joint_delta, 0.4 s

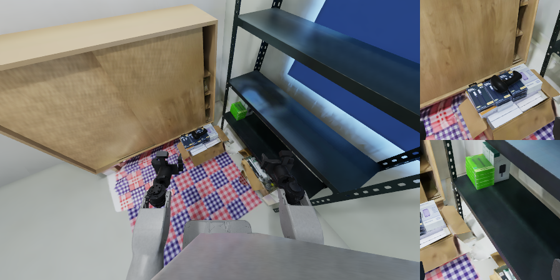R joints 30 -3 -4 125 -4 -27 0, 450 -258 423, 93 -3 -37, -3 -100 0, 89. L joints -31 4 3 -126 4 26 1, 447 248 432, 94 -1 -35, -1 -100 -1, 89. Torso joints -345. Base. Camera 160 58 1031, 53 0 -85, 0 -100 0

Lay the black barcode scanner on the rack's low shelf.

B519509511
